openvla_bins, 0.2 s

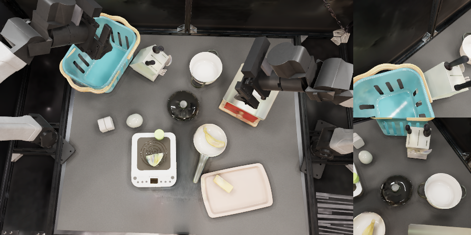R 186 -86 762, -64 -12 76, 43 -88 22, 73. L -223 -222 796, 50 -34 80, 73 66 -17, 74. Camera 956, 0 -24 -97

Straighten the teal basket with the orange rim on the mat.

128 128 128 128 128 128 251 132 132 135 118 121 121 152
